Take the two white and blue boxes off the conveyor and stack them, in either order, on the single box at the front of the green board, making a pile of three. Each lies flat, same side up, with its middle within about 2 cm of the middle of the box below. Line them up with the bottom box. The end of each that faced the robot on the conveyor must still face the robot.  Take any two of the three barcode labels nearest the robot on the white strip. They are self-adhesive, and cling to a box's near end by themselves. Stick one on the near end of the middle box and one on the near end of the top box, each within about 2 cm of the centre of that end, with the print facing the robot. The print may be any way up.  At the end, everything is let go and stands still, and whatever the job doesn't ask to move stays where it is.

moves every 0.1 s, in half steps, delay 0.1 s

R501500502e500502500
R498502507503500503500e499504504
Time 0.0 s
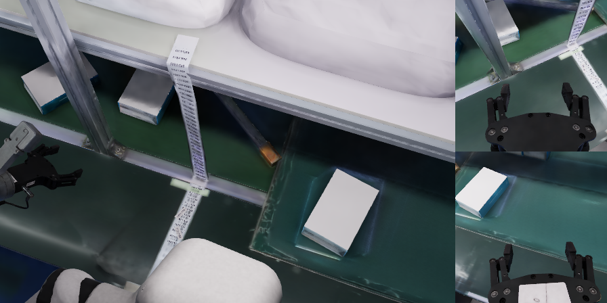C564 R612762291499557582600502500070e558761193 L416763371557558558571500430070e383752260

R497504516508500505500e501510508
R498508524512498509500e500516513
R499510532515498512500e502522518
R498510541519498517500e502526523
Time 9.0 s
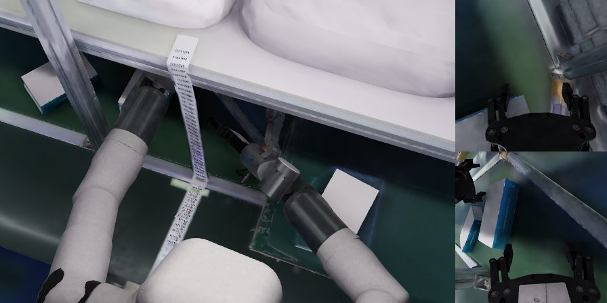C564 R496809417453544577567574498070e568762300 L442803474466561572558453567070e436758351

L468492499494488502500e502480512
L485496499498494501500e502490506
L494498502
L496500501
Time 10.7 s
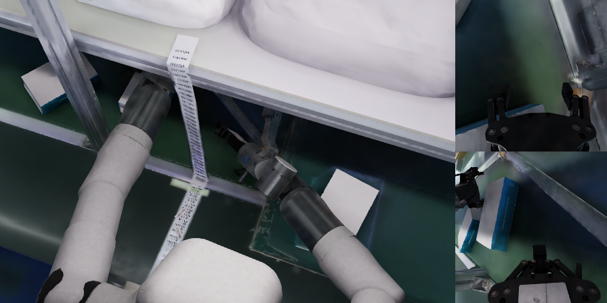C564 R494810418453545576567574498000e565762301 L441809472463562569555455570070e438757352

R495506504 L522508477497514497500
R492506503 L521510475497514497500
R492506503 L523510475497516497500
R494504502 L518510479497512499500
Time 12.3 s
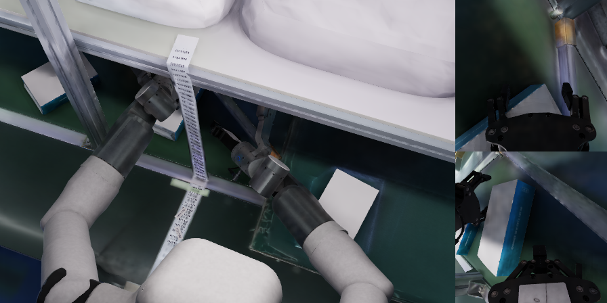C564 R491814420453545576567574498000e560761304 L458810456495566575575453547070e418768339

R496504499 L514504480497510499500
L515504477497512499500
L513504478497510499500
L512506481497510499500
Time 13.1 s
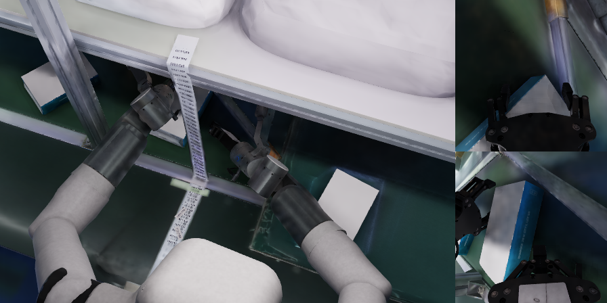C564 R490814420453545576567574498000e560761304 L463810449506568573579452538070e413769336

L508502487499506498500
L506504487498506501500
Re504492505 L507504489
Re504490505 L507504491500504500500
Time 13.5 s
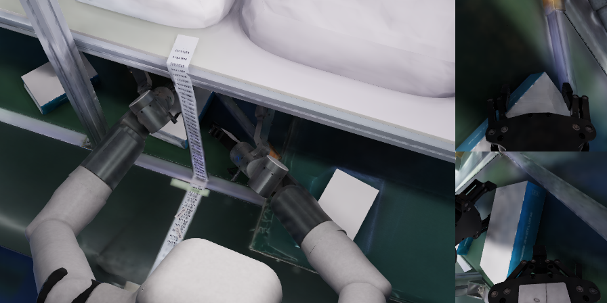C564 R490815420453545576567574497000e560761304 L464810448508568573580452536070e412769335

R503496503 L507504489499506498500
R503498501 L505504490
L503504490
L505504492498504501500
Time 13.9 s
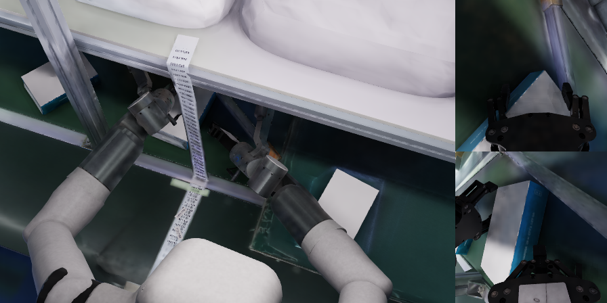C564 R490814420453545576567574498000e560760305 L465809446511568573580451534070e411769334

L505504492
L504504492498504501500
L505504490
L505504490499504498500
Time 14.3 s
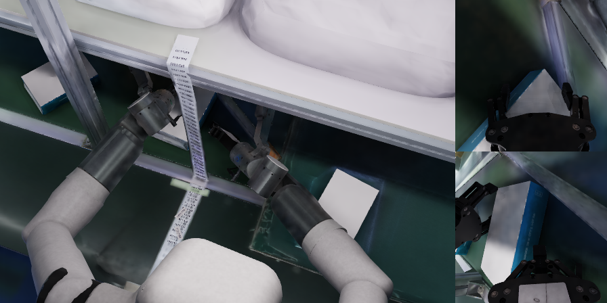C564 R490814420453545576567574498000e560760305 L466810445512568572581451533070e410769334

L505504492
L504504492498504501500
L504504492
L504504492
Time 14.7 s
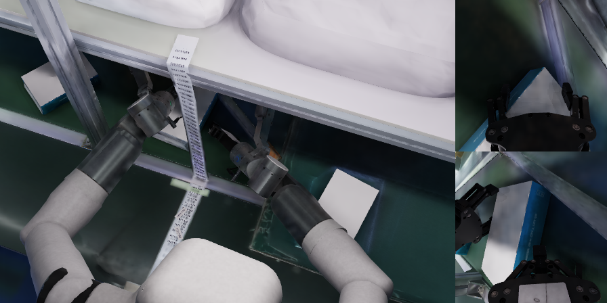C564 R490814420453545576567574498000e560760305 L466810445514568572581451531070e410769333

L504504492500502500500
L502504493
L501504496
L501504497
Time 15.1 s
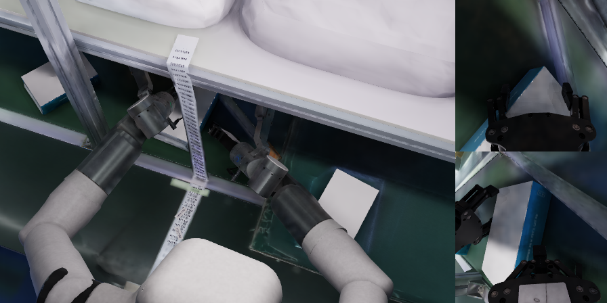C564 R490814420453545576567574498000e560760305 L467810444514568572582451530070e409769333

L501504497
L501504497
L501502497
L501502497
L501502497
hold
R495502508 L494502494
R488504515 L488502491
R488504513 L487500494
R489504510 L493494498
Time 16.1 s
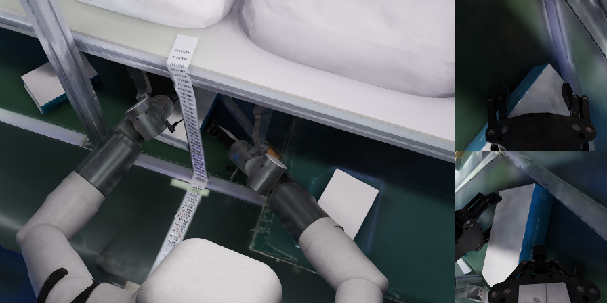C564 R488815422453545576567574498000e557759306 L466811442515569571582451530070e408769332

R489504510 L497492499
R490502508 L498492501
R489500506 L503494501
R487500505 L506494500
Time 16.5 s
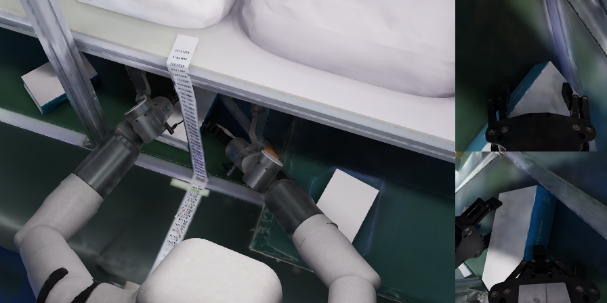C564 R487815424454545576568574498000e554759307 L465811441514569571582451530070e407769331

R486494503 L510488498
R485488499 L512484498
R485482499 L515478499
R483476500 L513472502
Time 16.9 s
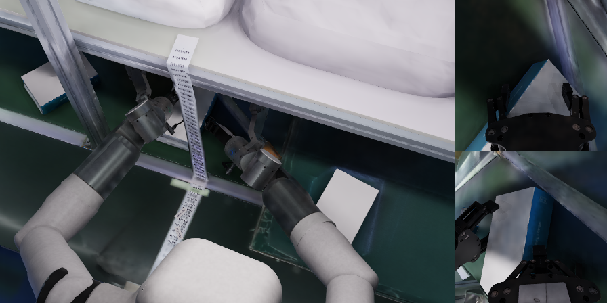C564 R488815424455546577568573496000e554758308 L465810441513569571582452531070e407769331

R481470500 L513468502
R480466499 L511470502
R480470499 L511478502
R480476497 L511486502
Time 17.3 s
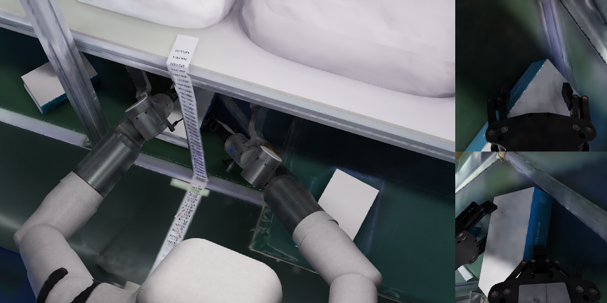C564 R488812425455546577569573496000e555757308 L465806441513569571582452531070e407769332

R480482497 L511492500
R480486499 L511492500
R480486499 L511492500
R480486499 L511492500
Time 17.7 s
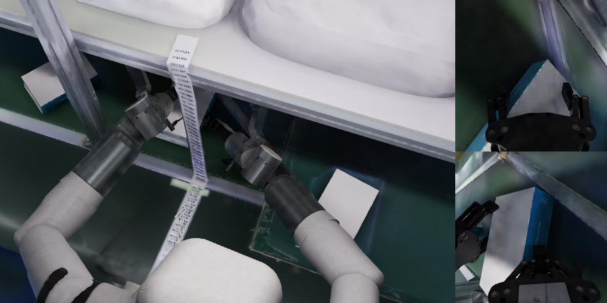C564 R488811425455546577569573496000e556757308 L465806441513569571582452531070e406768332

R480486499 L511492500
R480488499 L511492500
R480488499 L511492500
R480488499 L511492500
R480488499 L511492500
R480488499 L511492500
R480488499 L511492500
R480488499 L511492500
R480488499 L511492500
R480488499 L511492500
R476486485501486502500 L507490491501506497500
R470484475499476498500 L505490479499508498500
R471480472501474496500 L504490475501508497500
R471480472501474496500 L502490476501508497500
R471484472501474496500 L501492474501508497500
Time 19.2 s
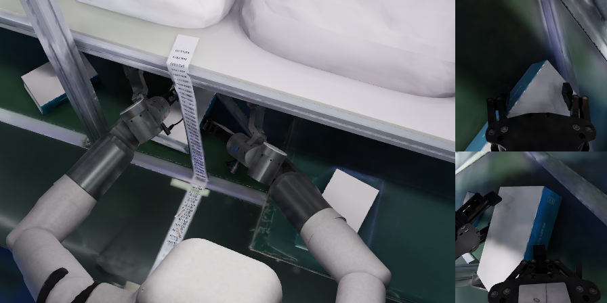C564 R485810419446550568571570506000e559755308 L464805436516569570583452528070e403768329

R473484473501474496500 L502492476501508497500
R475486471499474496500 L503494473501508497500
R477488470499474496500 L504492475501508497500
R477490470499474496500 L504490475501508497500
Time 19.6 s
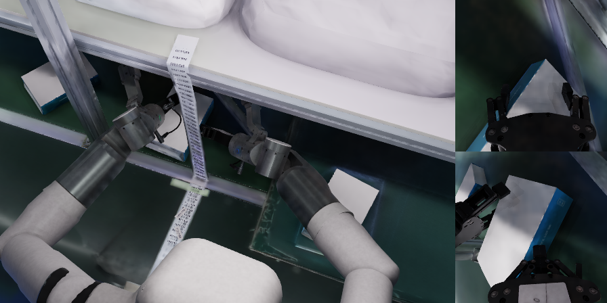C564 R483810414437553556572567518000e561751310 L463806431519569569585453524070e398766326

R477492472499478496500 L505490477501508497500
R480492475499480496500 L503492480501508497500
R482500481499486498500 L505498485501506497500
R488506490500494500500 L507504491
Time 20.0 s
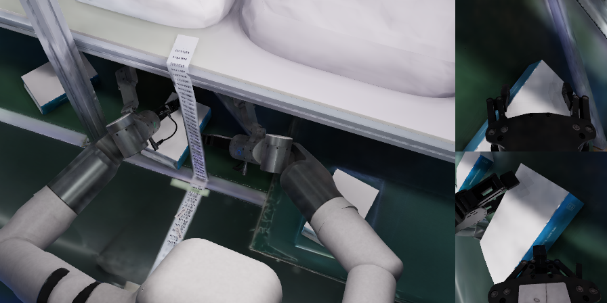C564 R481810409432556547572565526000e562749311 L462806427522569568585452521070e394765323

R487510494 L507508495
R486512497 L506508500
R491508493 L501506504
R498502488 L494502506
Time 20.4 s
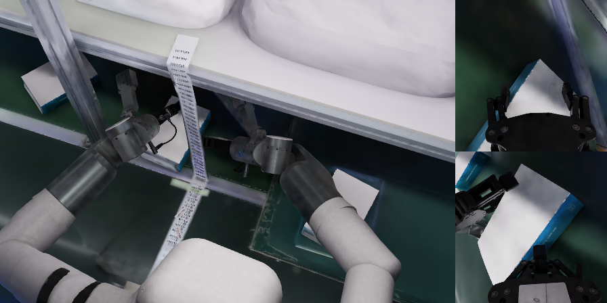C564 R481812408432556547572565526000e562749311 L462808427523569569585452520070e393765322

R506498487 L488498509
R515498488 L481492511
R522494490 L485476512
R522488490 L493468511
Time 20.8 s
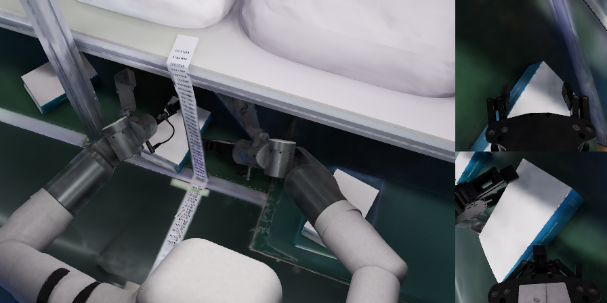C564 R483812406431556546571565527000e565749309 L460808427524570568585452520070e393764322

R522484490 L502460510
R516488492 L501466508
R516488492 L507474512502508506500
R518486491 L512480515500518513500
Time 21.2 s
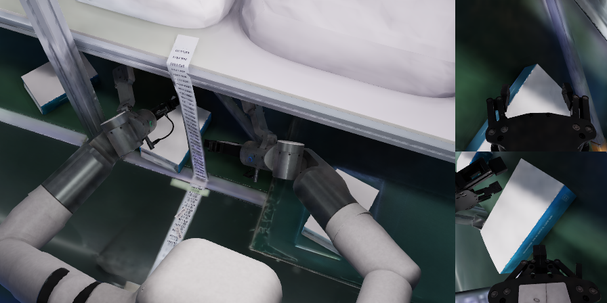C564 R486809404431556546571565527000e571748307 L462803427525570567587453517070e393763325

R522484490 L516486520502522516500
R521484488 L519494523500524519500
R516488490 L514496521500516513500
R515492488502498499500 L516492520500516513500
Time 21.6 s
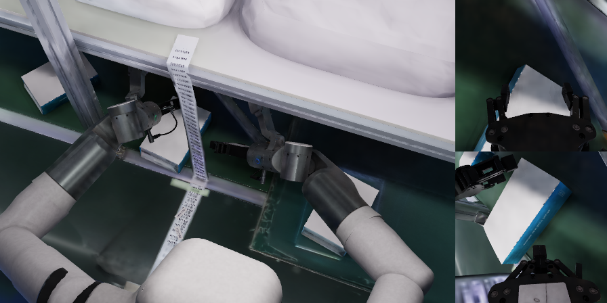C564 R490806401431556546571565527000e575747305 L466803430527574561593464503070e396761330

R515492482503496497500 L519498519500522517500
R514494484 L516494522502516510500
R510498481507494495500 L516496520500516511500
R508500476510490492500 L519498519500522517500
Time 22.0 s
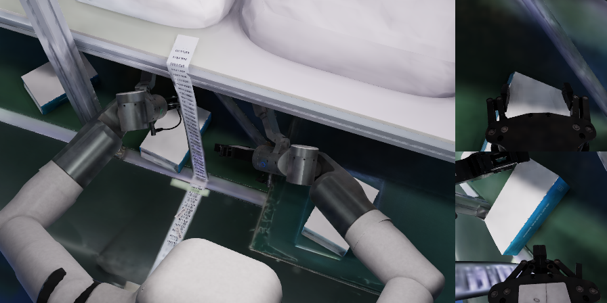C564 R493805398431556546571563531000e579746303 L469805431528578556596474489070e399759336

R507502478506492494500 L518492519500516513500
R505502479507494495500 L518494521500516513500
R504504475508492493500 L521498522499522515500
R503506478504492494500 L519494519500516511500
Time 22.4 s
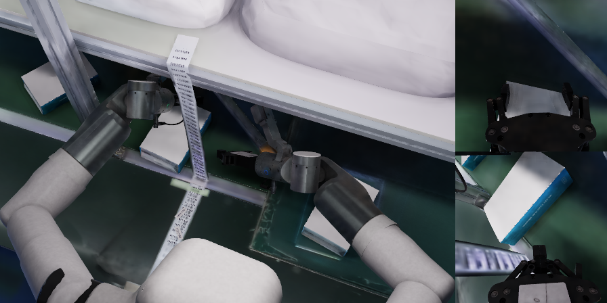C564 R494805393431557545572557539000e583745301 L473806434527583549595484474070e404757341

R501504478505492496500 L518494519502516512500
R501504474508492493500 L521498518500522517500
R501504478506494494500 L517496517500516513500e519464534
R499502479506492494500 L518496519502516510500e514458533
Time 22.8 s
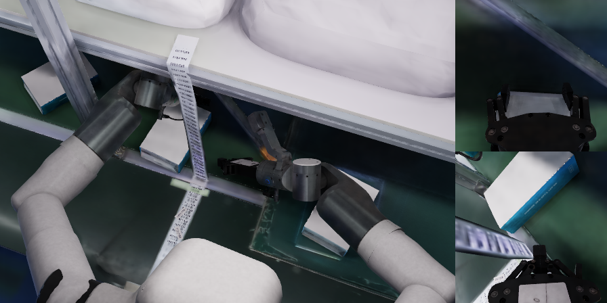C564 R494806389430557544572553545000e586744299 L478807435526585545592492462070e410753347

R500504477508492493500 L509504520500522517500
R495504474508490493524 L507508519500514513500
R494504472508490493524 L509512514
R491500474510488492518 L501520508
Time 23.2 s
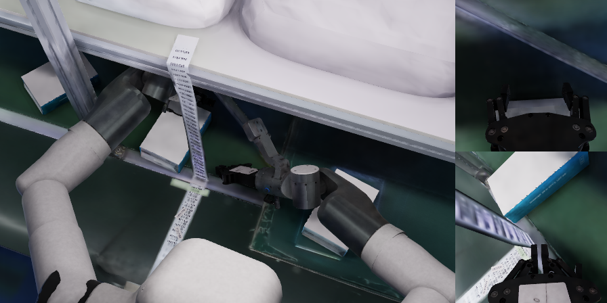C564 R493807384431558542571546553020e588743298 L480810437524588542588499452070e413748351

R488502472511488490500 L499522504e496486506
R487502475509488490500 L499522503e494484506
R487502477510488492500 L487508500
R488500479510490492500 L484496491
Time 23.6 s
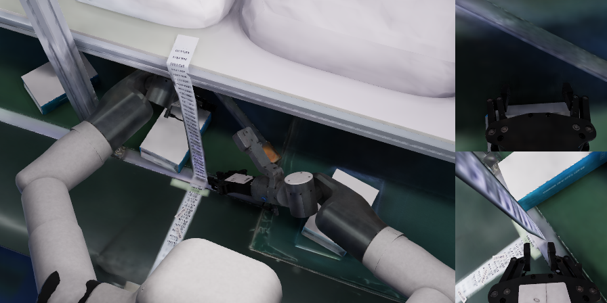C564 R491807379431559541569537563023e589742297 L480815436524588541588499452070e411747351

R485500476510490492500 L484492485
R481500477509488490500 L482490481
R481502477509488490500 L484490480
R479500478510488492500 L484492480e472482493
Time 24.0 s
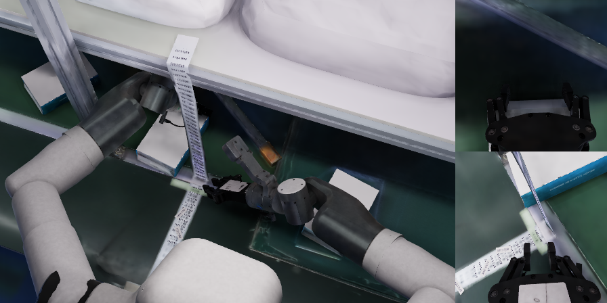C564 R488807374432561540566528570023e589741297 L477814432524588542588499453070e407747349

R484500485507492495500 L487492488e478480499
R483500487507494495500 L483492489
R479502484506492494500 L484490485501498502500
R474502480506490494500 L484492480
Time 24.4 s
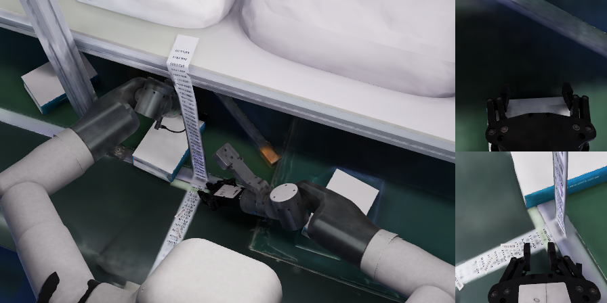C564 R484807370432562539562522575023e589740298 L474813428523588541588499453070e402745348

R474500482508492493500 L484492480
R474500480506492494500 L484490480
R477500483505492496500 L486492484
R478502487505494496500 L486492484e478482493
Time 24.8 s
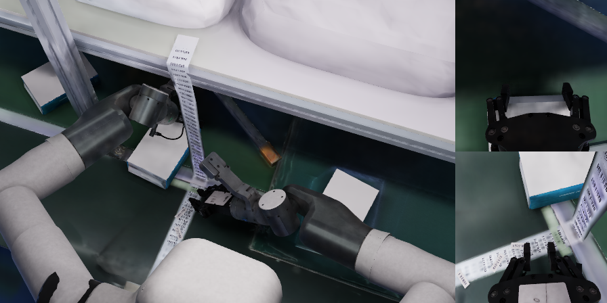C564 R480808367432563538559516579023e587740300 L472812423523588541588499453070e398744345

R476502487505494496500 L485492482e478480493
R470502483505494496500 L482492481501500504500
R471502485506494494500 L484492480
R470504483505492496500 L484494478
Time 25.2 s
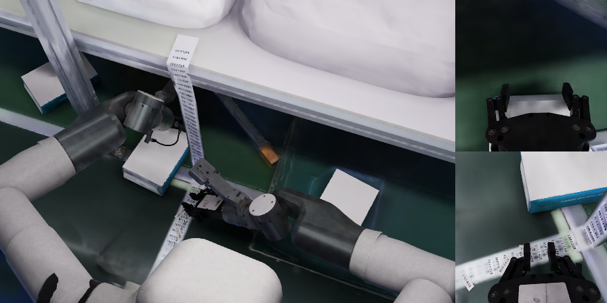C564 R475808364433564538557511582023e585740302 L469812418522588541588500453070e394741343

R471502485505492496500 L484494478
R473502484505494496500 L484494478
R476502487505496496500 L486494484
R478504487505496496500 L485496482
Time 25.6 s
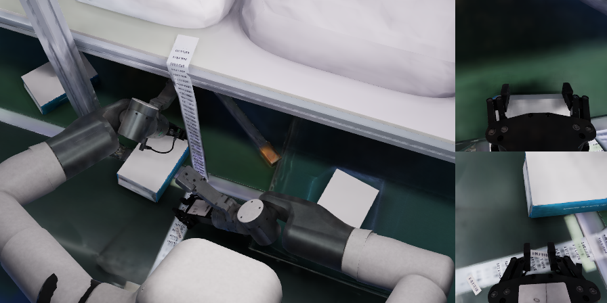C564 R470808362433564538553506584023e582741304 L467811413522588541588500453070e390739340

R473504484505494496500 L484498478
R470504483503492497500 L482500474
R470502483504494494500 L482500474
R474504486504494494500 L482502473
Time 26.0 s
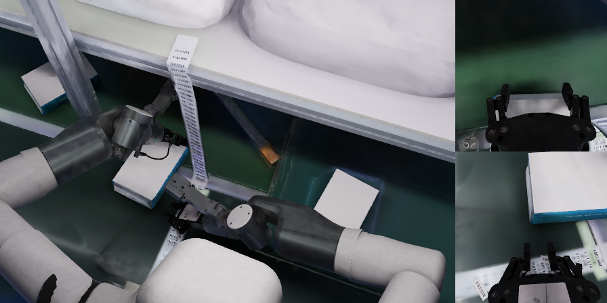C564 R465809359434565537551502586023e579741306 L464810409522588541588500453070e386737337

R470502483505492496500 L482500474
R474504486505494496500 L484496478
R482502492 L484498478
R492500495 L483500476
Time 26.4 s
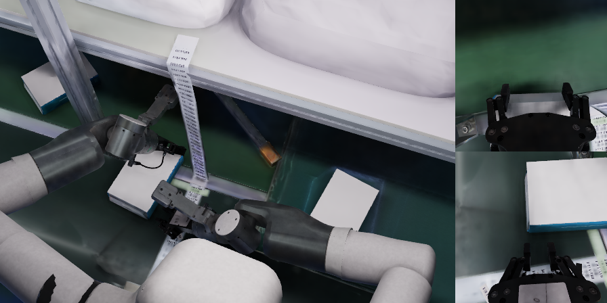C564 R461809357434565537547498588023e576741307 L461810403522588541588500453070e382735334

L482502474
L482502474
L485498476
L486498478
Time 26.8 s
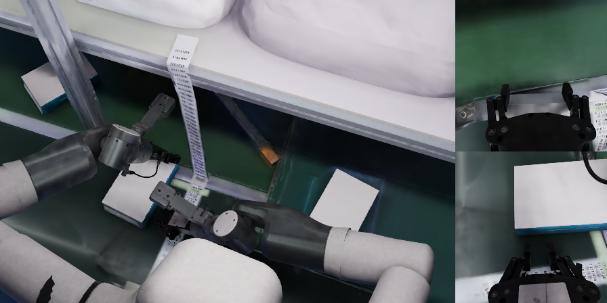C564 R460809356434566537547498588023e576741308 L458811398522588541588500453070e379732331

L491500486
L491500488
L488500483
Re501512496 L486502478503500501500
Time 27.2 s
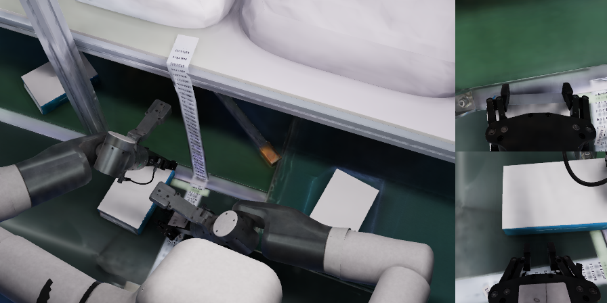C564 R460809356434566537547498588023e576742307 L456811394522588541588499453070e377729328

Re501512496 L486504479
L486504479
L487504481
L488506483
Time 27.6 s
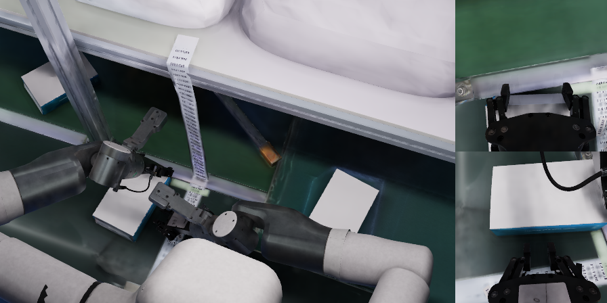C564 R460809356434565537547498588023e576743307 L454812390522588542588500453070e375727326

L493498492
L495492498
L497486503
L499482509
